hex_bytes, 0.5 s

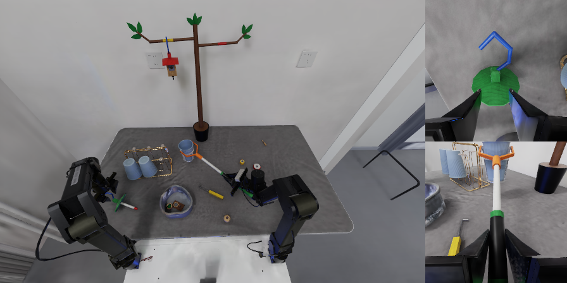R 82 790 473, -79 31 53, 55 -1 83, 20. L -481 767 352, -1 100 0, 22 1 97, 38. Camera 880, 0 73 68, 100 -1 0

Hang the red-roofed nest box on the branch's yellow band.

6EE80484981E7E4801FFF800800800800800800948
